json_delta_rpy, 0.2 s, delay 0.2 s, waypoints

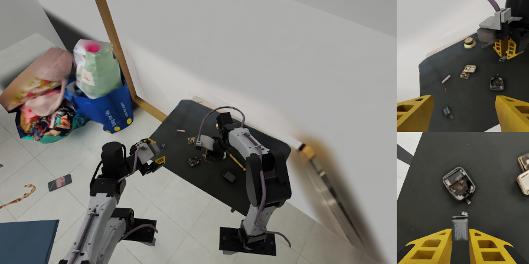R 311 -54 77, -2 45 -89, 100 -8 -6, 14. L 254 137 197, 70 -62 -36, -71 -65 -26, 59. Camera -100 -32 930, 53 3 -85, 9 -100 2

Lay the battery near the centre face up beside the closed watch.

{"right": {"position": {"x": 18.3, "y": 2.1, "z": -19.1}, "rotation": {"roll": -9.5, "pitch": -3.6, "yaw": 19.4}, "grip": 0.08}, "left": {"rotation": {"roll": -0.3, "pitch": -0.2, "yaw": -0.8}}}
